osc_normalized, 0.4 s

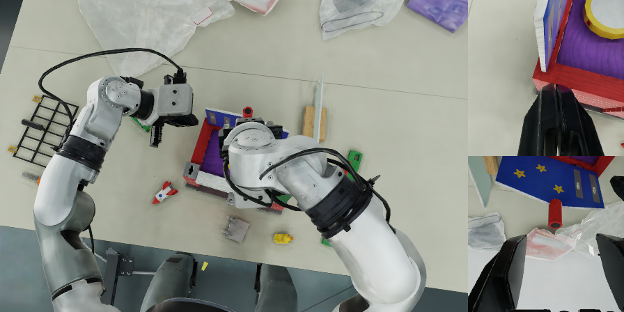R 329 -5 251, 49 10 -87, -23 97 -2, 53. L 371 103 112, 11 -69 -72, -99 -14 -1, 0. Camera 141 -16 837, 24 4 -97, 17 -98 0

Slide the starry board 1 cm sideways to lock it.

[-0.198, -0.043, -0.025, -0.015, 0.029, 0.359, -0.35, 0.022, -0.090, -0.018, 0.026, -0.002, -0.010, 1.00]
